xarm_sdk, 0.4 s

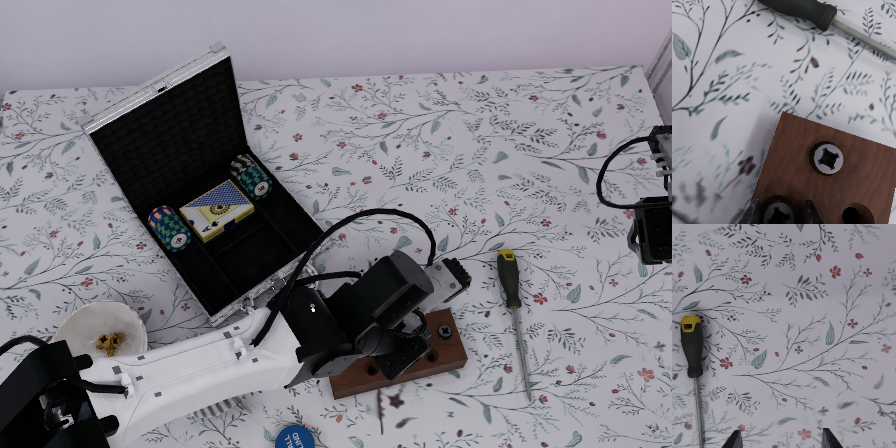R 344 -378 175, 33 0 -94, 1 -100 0, 44. L 295 -109 52, 31 -51 -80, -86 -51 0, 24. Camera 17 -18 811, 50 1 -87, -3 -100 -2
right.set_servo_cartesian([344.0, -378.5, 175.2, 179.9, -19.3, 0.7])
right.set_gripper_position(398)
left.set_servo_cartesian([294.7, -109.4, 51.9, -179.8, -36.7, -59.6])
left.set_gripper_position(212)

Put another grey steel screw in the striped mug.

right.set_servo_cartesian([343.8, -378.6, 175.1, 179.9, -19.3, 0.7])
right.set_gripper_position(401)
left.set_servo_cartesian([294.9, -109.4, 51.9, -179.8, -36.7, -59.6])
left.set_gripper_position(139)
